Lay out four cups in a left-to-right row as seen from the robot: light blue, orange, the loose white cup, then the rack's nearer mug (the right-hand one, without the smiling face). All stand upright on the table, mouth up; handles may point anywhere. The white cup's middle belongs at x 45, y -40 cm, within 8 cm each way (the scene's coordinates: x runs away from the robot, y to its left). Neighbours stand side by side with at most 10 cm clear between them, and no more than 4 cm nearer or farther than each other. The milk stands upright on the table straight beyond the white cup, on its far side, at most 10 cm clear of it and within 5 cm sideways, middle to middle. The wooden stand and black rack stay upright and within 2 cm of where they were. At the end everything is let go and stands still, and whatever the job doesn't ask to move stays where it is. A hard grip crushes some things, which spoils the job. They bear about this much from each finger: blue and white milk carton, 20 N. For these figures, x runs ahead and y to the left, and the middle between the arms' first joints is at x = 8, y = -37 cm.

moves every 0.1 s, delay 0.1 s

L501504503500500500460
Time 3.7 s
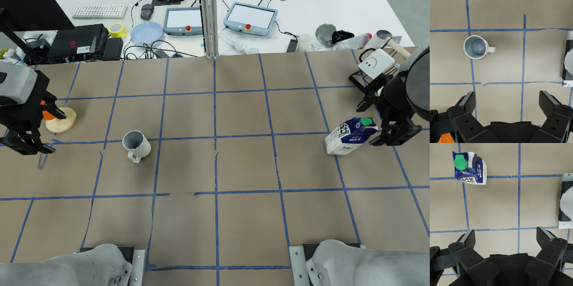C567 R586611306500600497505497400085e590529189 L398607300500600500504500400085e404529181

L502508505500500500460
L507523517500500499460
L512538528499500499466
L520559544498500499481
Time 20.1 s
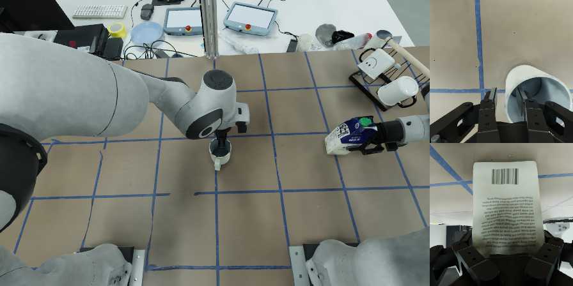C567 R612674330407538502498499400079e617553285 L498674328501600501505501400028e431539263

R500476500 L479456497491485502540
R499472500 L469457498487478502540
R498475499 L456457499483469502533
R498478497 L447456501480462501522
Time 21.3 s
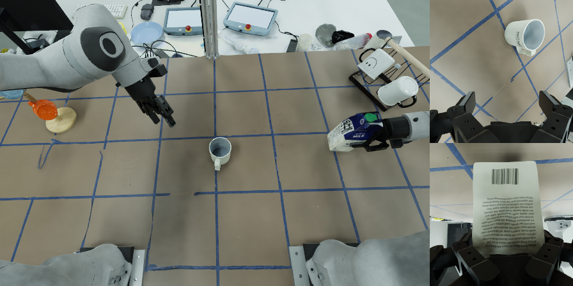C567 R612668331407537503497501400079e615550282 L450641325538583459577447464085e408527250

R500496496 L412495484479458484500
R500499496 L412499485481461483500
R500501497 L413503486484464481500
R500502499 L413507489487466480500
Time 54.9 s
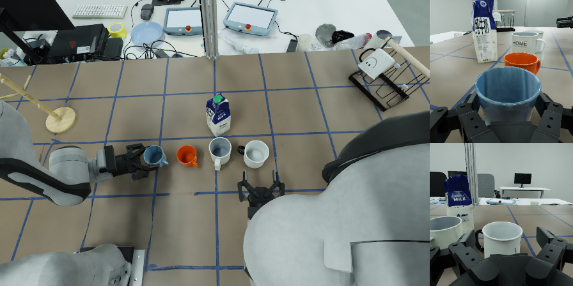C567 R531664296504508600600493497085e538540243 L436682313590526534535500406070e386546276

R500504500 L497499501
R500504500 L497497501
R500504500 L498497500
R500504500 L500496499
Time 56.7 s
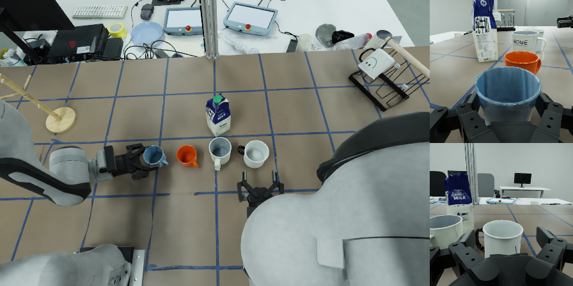C567 R530665296504508600600493497085e537541243 L435682314590527534536500407070e386546276

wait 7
L499505501
L499510501
L500512501
L500515501
L500515501
L500516501
L500516501
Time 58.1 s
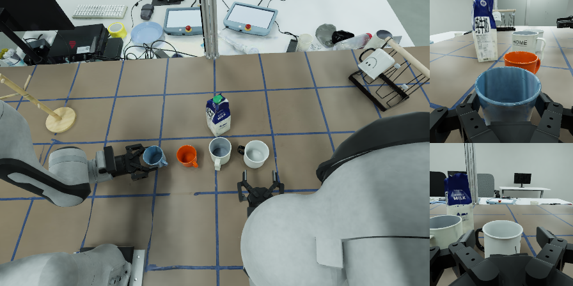C567 R530665296504508600600493496085e537541243 L435682313590527535536500407070e386546276

L500515502
L501514502
L500514503
L500513503500501500515
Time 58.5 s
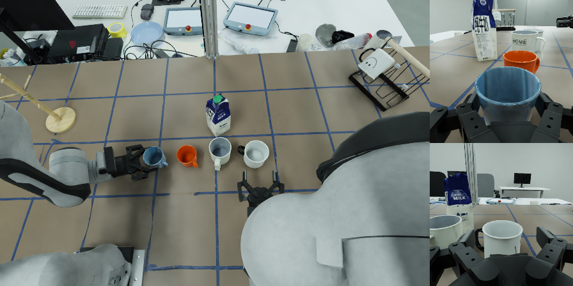C567 R531665296504508600600493496085e537541243 L435682313590527534536500407070e386547276

L500512503500501500515
L498509501501501500515
L495504498501501500510
L485495494
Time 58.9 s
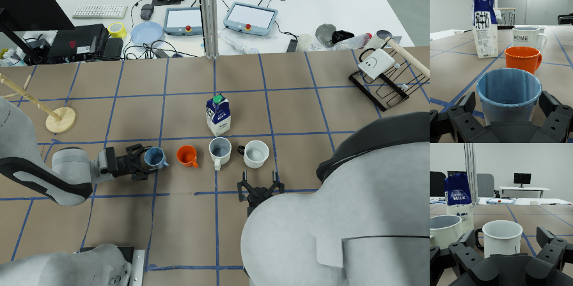C567 R531665296504508600600493496085e537541243 L435685314590527534536499407085e385549278

L476487490
L468474487
L462461485
L465450486
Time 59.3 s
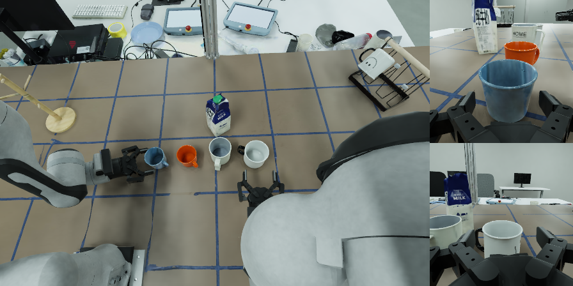C567 R531665296504508600600493496085e537541243 L429686312590528533535500406085e383549278

L469442486
L480444487
L489448487
L496459487
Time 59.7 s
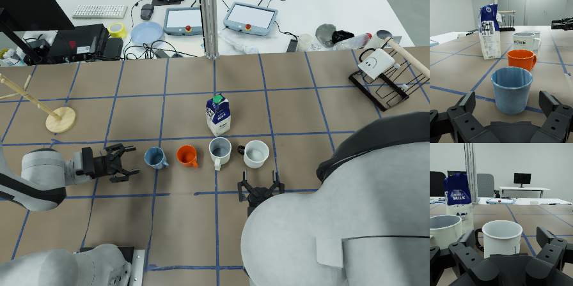C567 R531665296504508600600493496085e537541243 L419676310590527534535501406085e381543270

L500468487
L501476488
L501482488
L501484489
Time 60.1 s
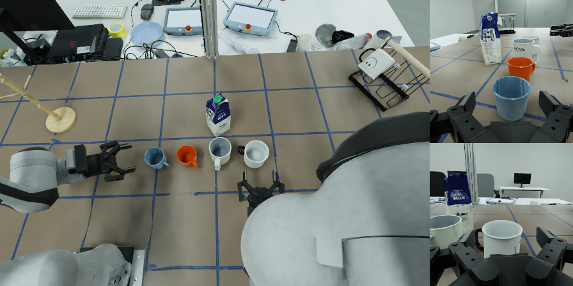C567 R531665296504508600600493496085e537541243 L418671310590527534535502406085e383538265

L501485489
L501485490
L500485492
L499486496
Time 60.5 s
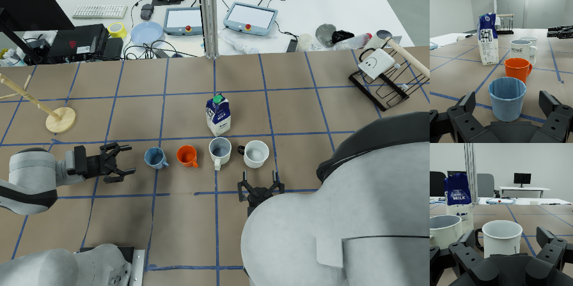C567 R531665296504508600600493496085e537541243 L419670308590527533535500406085e383537264

L499490499
L499494501
hold
L501502501
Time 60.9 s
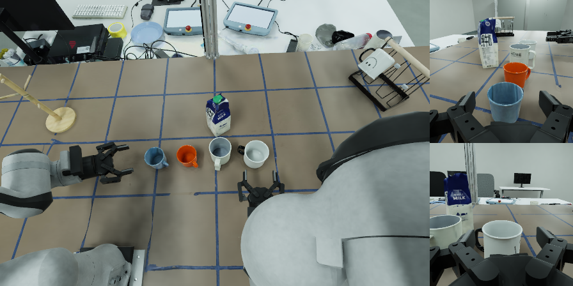C567 R531665296504508600600493496085e537541243 L418666307590527534535500407085e383534260

L501504501
L501505501
L501505501
L501505501
L501505501
L501505501
L501505501
L501504501
L500504501
L500503502
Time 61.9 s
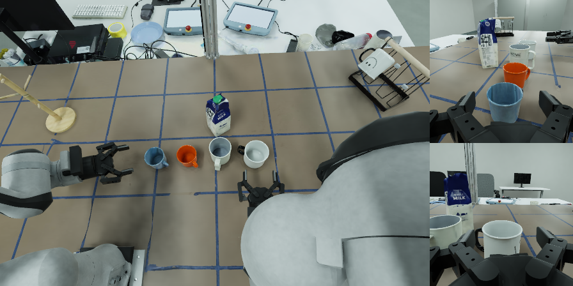C567 R531665296504508600600493496085e537541243 L419666307590526534535499406085e383534260

L499502503
L500501502
hold
hold
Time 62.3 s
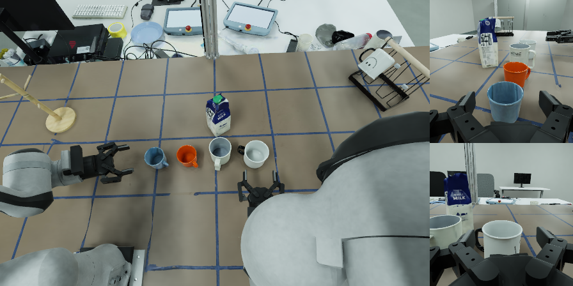C567 R531665296504508600600493496085e537541243 L419667307590527534535499406085e383535261

hold
hold
hold
hold
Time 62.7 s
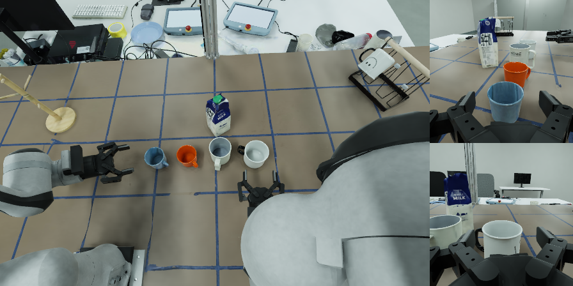C567 R531665296504508600600493496085e537541243 L419667307590526534535499406085e383535261

hold
hold
hold
hold
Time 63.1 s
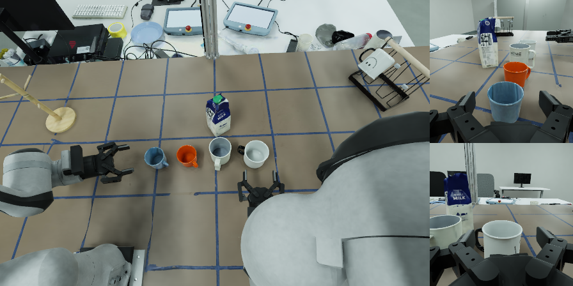C567 R531665296504508600600493496085e537541243 L419667307590526534535500406085e383535261

hold
hold
hold
hold
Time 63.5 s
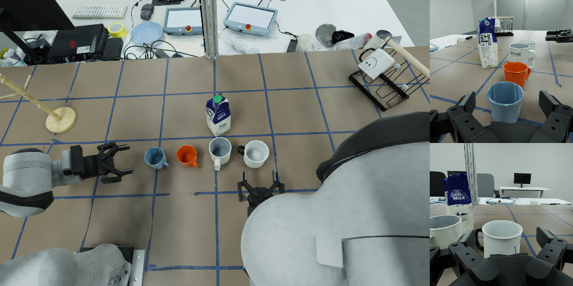C567 R531665296504508600600493496085e537541243 L419667307590526533535500406085e383535261

done
